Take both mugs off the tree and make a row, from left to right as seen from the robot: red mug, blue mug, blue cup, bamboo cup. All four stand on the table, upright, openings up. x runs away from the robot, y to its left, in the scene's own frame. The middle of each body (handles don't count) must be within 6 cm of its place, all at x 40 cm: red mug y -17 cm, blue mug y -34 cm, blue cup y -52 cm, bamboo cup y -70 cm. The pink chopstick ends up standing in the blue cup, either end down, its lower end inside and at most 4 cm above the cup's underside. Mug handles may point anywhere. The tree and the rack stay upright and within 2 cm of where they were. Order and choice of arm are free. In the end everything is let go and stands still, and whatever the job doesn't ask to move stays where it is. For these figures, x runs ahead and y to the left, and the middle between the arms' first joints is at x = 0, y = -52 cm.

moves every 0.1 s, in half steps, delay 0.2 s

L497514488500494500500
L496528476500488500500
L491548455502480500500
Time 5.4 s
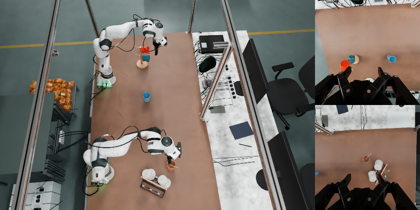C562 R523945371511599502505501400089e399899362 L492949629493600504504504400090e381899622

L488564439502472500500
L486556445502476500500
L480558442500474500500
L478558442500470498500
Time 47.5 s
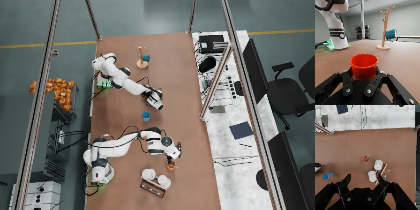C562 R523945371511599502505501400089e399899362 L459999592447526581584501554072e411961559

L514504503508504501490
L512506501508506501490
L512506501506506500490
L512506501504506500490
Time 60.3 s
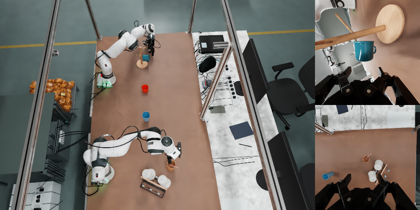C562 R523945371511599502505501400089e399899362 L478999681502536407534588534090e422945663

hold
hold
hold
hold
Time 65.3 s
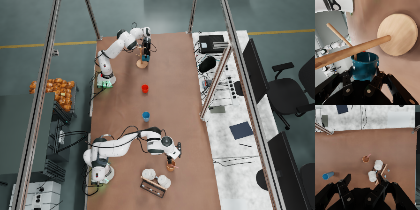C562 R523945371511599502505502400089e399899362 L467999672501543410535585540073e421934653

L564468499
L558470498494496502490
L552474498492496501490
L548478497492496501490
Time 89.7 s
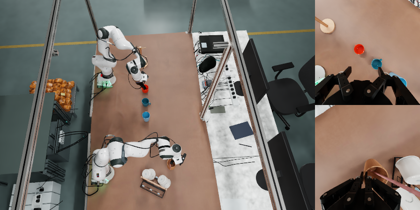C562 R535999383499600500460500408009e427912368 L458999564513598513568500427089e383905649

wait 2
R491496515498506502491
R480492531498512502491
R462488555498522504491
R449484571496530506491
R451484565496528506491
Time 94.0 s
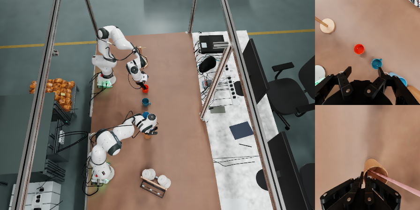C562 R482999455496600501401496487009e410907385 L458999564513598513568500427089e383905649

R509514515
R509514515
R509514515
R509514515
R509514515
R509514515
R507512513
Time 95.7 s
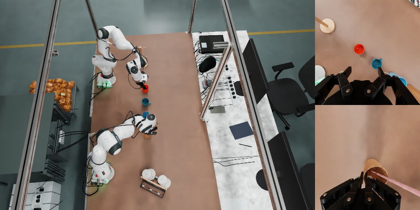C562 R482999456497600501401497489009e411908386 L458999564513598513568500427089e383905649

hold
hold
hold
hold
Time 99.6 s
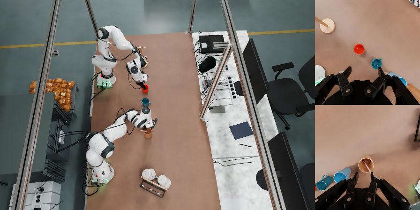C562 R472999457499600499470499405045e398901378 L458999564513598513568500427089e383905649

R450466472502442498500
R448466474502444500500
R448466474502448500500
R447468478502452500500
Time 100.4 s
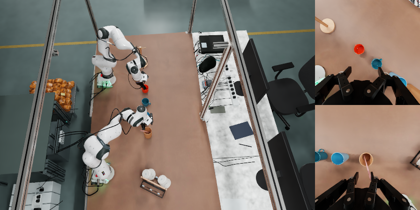C562 R465999456500600498518498402045e390899373 L458999564513598513568500427089e383905649

R461484481504482502500
R465488483504488502500
R469492486504492502500
R469492486504494502500
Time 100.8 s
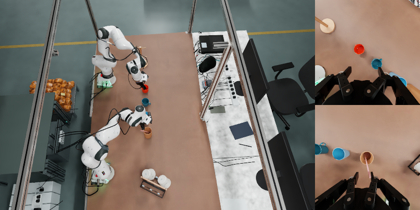C562 R464999455501600498526498404045e388898372 L458999564513598513568500427089e383905649

R471492486504494502500
R471492486504494502500
R471492486504496502500
R471492486504496502500
R471492486504496502500
R471492486504496502500
R471492486504496502500
R473490488504496502500
R478490492
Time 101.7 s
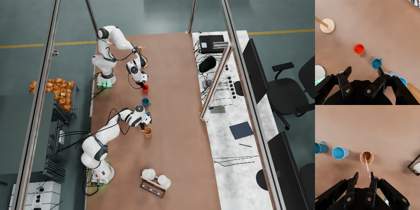C562 R462999454501600498528498404045e387898371 L458999564513598513568500427089e383905649

R488492497
R494496500
hold
hold
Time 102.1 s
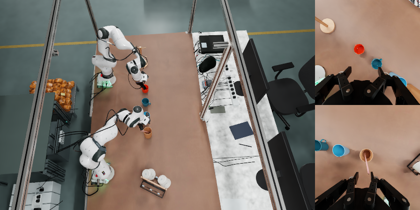C562 R460999453502600498529498404045e385898370 L458999564513598513568500427089e383905649

R498502504
R498500504
hold
hold
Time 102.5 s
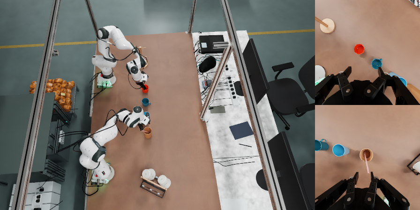C562 R460999453501600499529499404045e385898369 L458999564513598513568500427089e383905649

R500500504
R500500504
hold
hold
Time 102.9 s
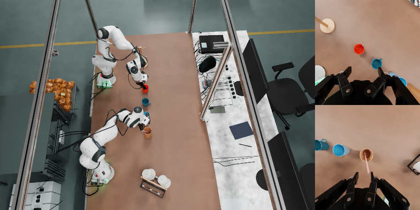C562 R460999453501600499529499404045e385898369 L458999564513598513568500427089e383905649

R500502502502494502500
R502504498502488502500
R504506494500478500500
R507510490500472500500
R507514488500468500500
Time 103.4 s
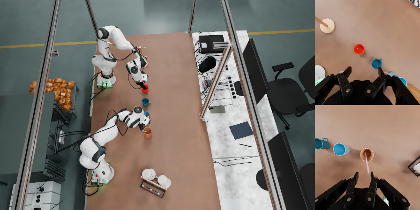C562 R460999453500600500534500406045e385898369 L458999564513598513568500427089e383905649

R509518489500466500500
R509532491500472498500
R508544497502478498500
R508558501502486498500
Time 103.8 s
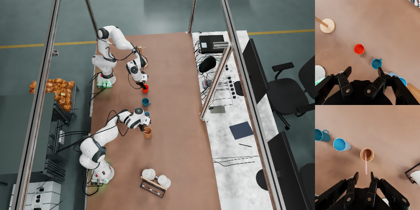C562 R461999450499600499549500413045e385898369 L458999564513598513568500427089e383905649

R508568505500492498500
R509570509
R511570511
R513562513
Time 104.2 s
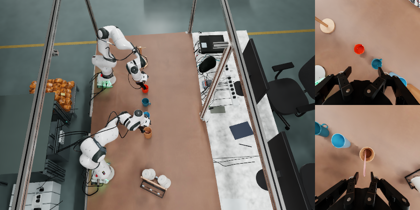C562 R460999449499600500554500416045e386898370 L458999564513598513568500427089e383905649

R513556513
R513540513
R513528511
R513520511500498498460
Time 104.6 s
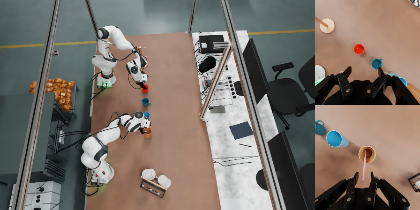C562 R460999449499600500554501416045e388898372 L458999564513598513568500427089e383905649

R513516511500498496460
R513516511500498496460
R513516509500498498474
R511514509498498498489
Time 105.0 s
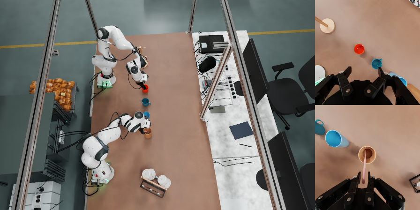C562 R460999449499600500554501416011e389898372 L458999564513598513568500427089e383905649

R511514509498498498492
R511514509498498498492
R511514509498498498492
R511514509
R511514509
R511514509
R511514509
R510498507
R508480505
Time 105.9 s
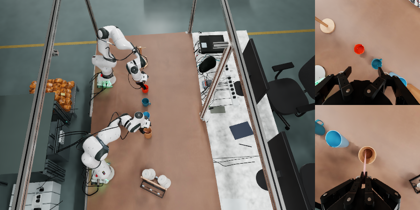C562 R460999449499600500554501416008e389898372 L458999564513598513568500427089e383905649

R502454502
R498426498
R491396491
R483372485
R477364480
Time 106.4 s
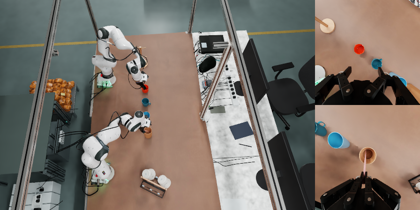C562 R461999451499600500555501416008e388898371 L458999564513598513568500427089e383905649

R474364476
R473380478
R473396480
R475418482
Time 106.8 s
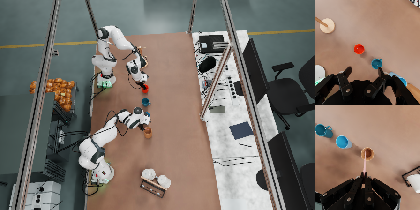C562 R460999449501600499555499416008e382897366 L458999564513598513568500427089e383905649

R477432484
R481450487
R483464489
R485472489
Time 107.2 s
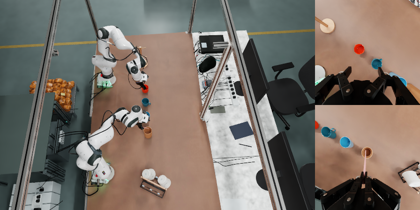C562 R459993448501600499555499417008e379897364 L458999564513598513568500427089e383905649

R485476489
R485476489
R485476489
R487478491
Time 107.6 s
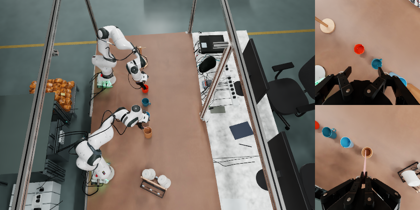C562 R458992448501600499555499417008e378897363 L458999564513598513568500427089e383905649

R488482493
R492490497
R496498498
R498504500
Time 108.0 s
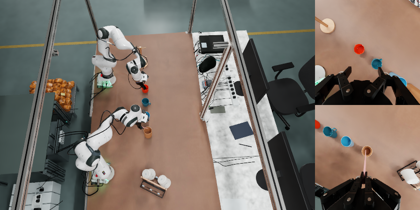C562 R457989447501600499555499416008e376897362 L458999564513598513568500427089e383905649

R500508500
R500508500
R500508500
R500508500
R500508500
R500508498
R500508498
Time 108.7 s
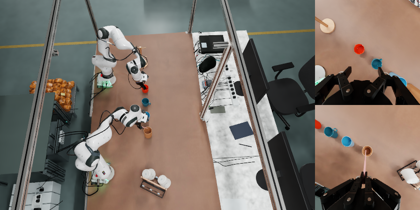C562 R456988447500600499555499416008e376897362 L458999564513598513568500427089e383905649

R500508498
R500506498
R500506500
R500506500
R500506500
R501504516
R500504534500500502492
R497502564498500504492
R498500590496500506492
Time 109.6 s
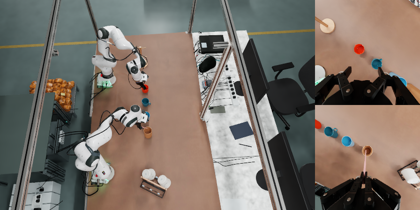C562 R456989447500600500555500416008e377897362 L458999564513598513568500427089e383905649

R502502586496502506492
R503506596495504508492
R505508603495506508492
R504508607493506508492
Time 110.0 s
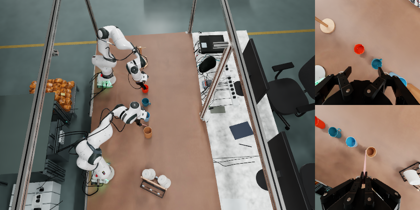C562 R455988456499600499556500417008e380897367 L458999564513598513568500427089e383905649

R502510614494504506492
R502512618494504504492
R506516613494504502492
R508520611494504500492
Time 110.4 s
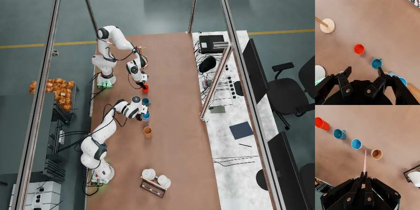C562 R453988470495600499556502417008e388899374 L458999564513598513568500427089e383905649

R512526609492504497492
R516522583492504495492
R517536567492504495492
R518548553492504495492
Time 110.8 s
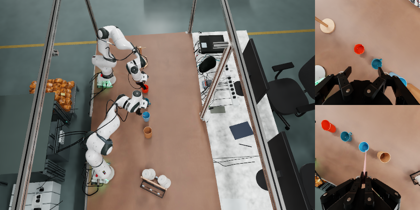C562 R451990484492600500556504417008e395901382 L458999564513598513568500427089e383905649

R519568537492502493492
R522582532495502492492
R524594530495502492492
R522600524495504492492
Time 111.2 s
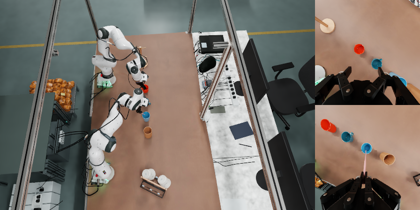C562 R452997488491600498556504417008e400904387 L458999564513598513568500427089e383905649

R519578519495504492492
R515572517497502490492
R515562515497502490492
R513554511497502490492
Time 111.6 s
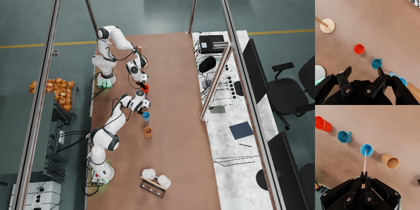C562 R454999490490599498555504417008e404907391 L458999564513598513568500427089e383905649

R511552511497502490492
R513550511497502490492
R513548511497502490492
R511544509495502490492
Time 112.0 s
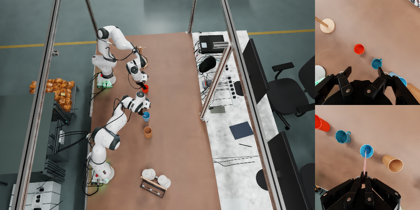C562 R454999491490600498555504417008e406908392 L458999564513598513568500427089e383905649

R511540509495502490492
R511538509497502490492
R511538511497502490492
R511538511497502490492
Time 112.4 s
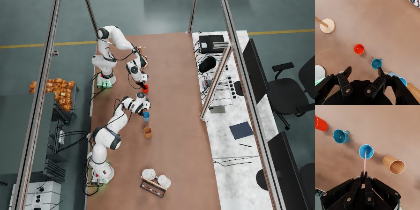C562 R455999491491600498555504417008e407909393 L458999564513598513568500427089e383905649

R511534509497502490492
R509528509497502490492
R509524509497502490492
R510522507495502490492
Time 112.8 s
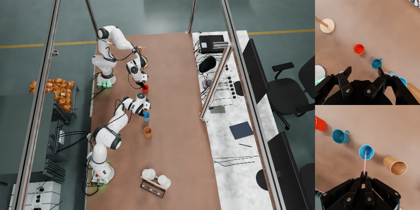C562 R455999491491600498555504417008e407909394 L458999564513598513568500427089e383905649

R510520507495502490492
R509520509495502492492
R507520509497502492492
R509520509497502492492
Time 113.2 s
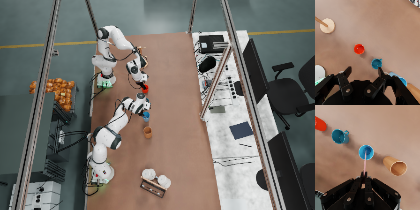C562 R455999491491600498555504417008e407909394 L458999564513598513568500427089e383905649

R509520509497502492492
R509520509497502492492
R509520509497502492492
R509520509497502492492
R507518509497502492492
R503514508496500494492
R504506504
R504500502
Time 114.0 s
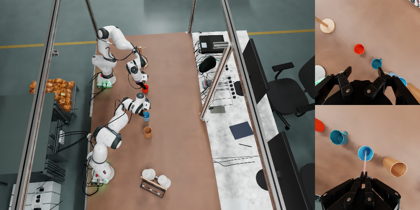C562 R456999491494600497555501416008e408910395 L458999564513598513568500427089e383905649

R508496503
R508496503
R506496502
R506496502
R506496502
R506496502
R506496502
R506496504
R504496504
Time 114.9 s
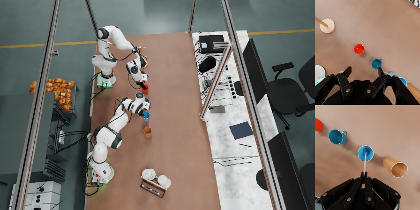C562 R456999491495600496555500416008e408910395 L458999564513598513568500427089e383905649

R502496504
hold
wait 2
R502498502500500500529
R502500500500500502529
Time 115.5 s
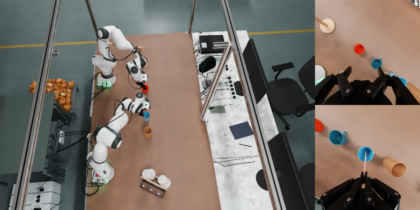C562 R456999492495600496555500416008e408910395 L458999564513598513568500427089e383905649

R500500500500500502529
R500500500500500502516
hold
hold
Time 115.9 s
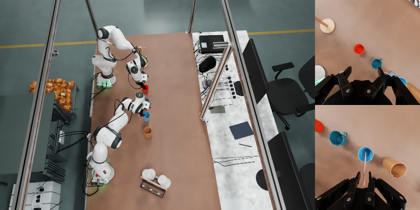C562 R456999492495600497555500416036e408910395 L458999564513598513568500427089e383905649

hold
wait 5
R498482500
R498462500
R500434502
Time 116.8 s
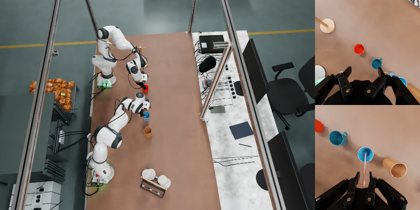C562 R456999492495600496555499416036e408910395 L458999564513598513568500427089e383905649

R498414500
R496404498502500500540
R492402495502500500540
R488414495504500500540
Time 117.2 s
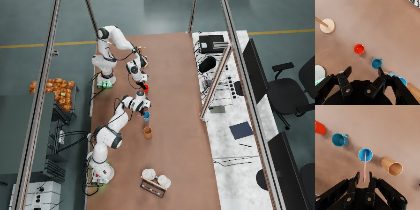C562 R458999493495600495554499416037e407910395 L458999564513598513568500427089e383905649

R484428495504500502539
R482454495504500502527
R480472495502498504514
R480486495
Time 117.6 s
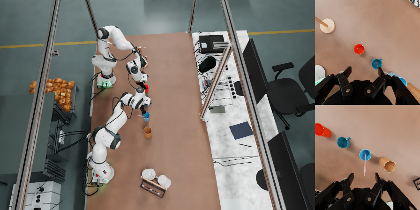C562 R459999493497600495554498416087e406908394 L458999564513598513568500427089e383905649

R482490495
R482490497
R484490497
R484490497
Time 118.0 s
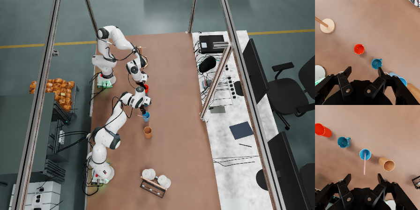C562 R458999493496600495554498416089e405908393 L458999564513598513568500427089e383905649

R484490497
R484490497
R484490497
R486490497
R488490493
R493492491
R495496492
R497498492
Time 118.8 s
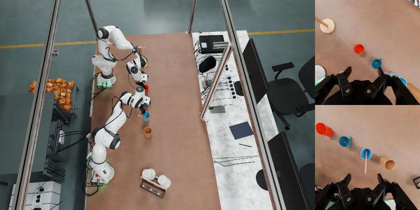C562 R457999493495600496555499416089e405908393 L458999564513598513568500427089e383905649

R497500492
R497500492
R497500492
R499500492
R499500492
R499500492
R498502494
R496502494
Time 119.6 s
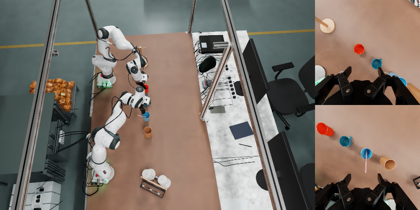C562 R457999493495600496555500416089e405908393 L458999564513598513568500427089e383905649

R498502496
R498502496
hold
hold
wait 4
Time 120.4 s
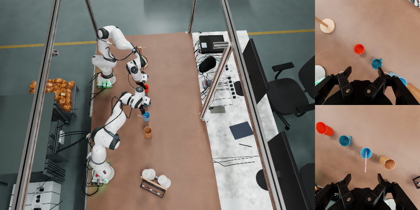C562 R457999492494600496555499416089e405907392 L458999564513598513568500427089e383905649

hold
hold
R502500504
R502500504
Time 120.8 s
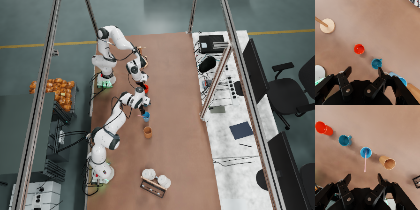C562 R457999492494600496555499416089e405907392 L458999564513598513568500427089e383905649

hold
hold
hold
hold
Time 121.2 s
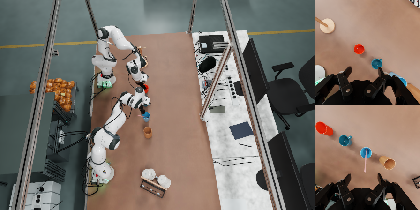C562 R457999492495600496555499416089e404907392 L458999564513598513568500427089e383905649

done
